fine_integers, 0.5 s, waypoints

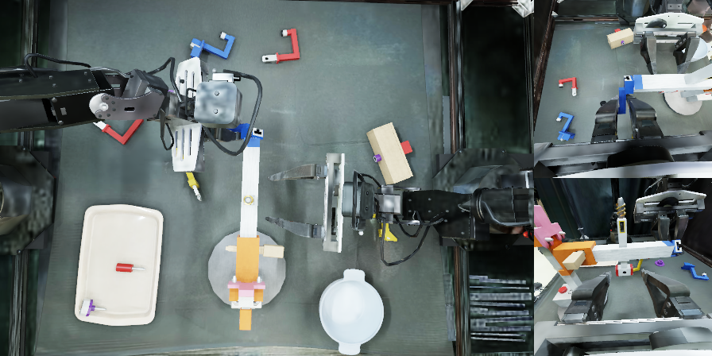R 0 -41 144, 5 99 -14, 100 -5 -2, 57. L 111 17 157, -3 -70 -72, -100 4 0, 13. Camera -3 -2 699, 7 -5 -100, 0 -100 5
28,-4114,14442,-13623,-12675,-11603,5717,11074,1722,15661,17243,-17995,7028,1261

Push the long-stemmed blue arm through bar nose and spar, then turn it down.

-169,-4511,13740,-13718,-12911,-11472,5774,10570,1784,15463,16331,-16997,7984,0
